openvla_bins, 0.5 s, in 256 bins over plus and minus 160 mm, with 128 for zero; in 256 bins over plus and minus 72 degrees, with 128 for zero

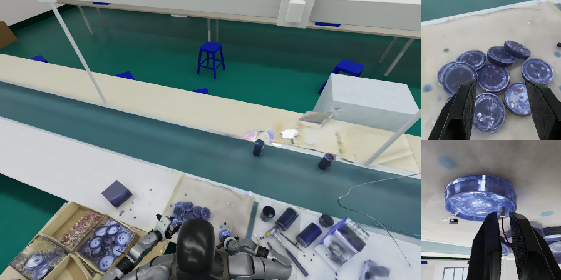R 63 498 985, -31 19 93, -82 45 -36, 9. L -161 394 939, 59 -20 78, 76 48 -44, 43. Camera 1101, -3 -65 -76

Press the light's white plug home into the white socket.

135 126 110 128 128 128 52 128 128 128 128 128 128 134
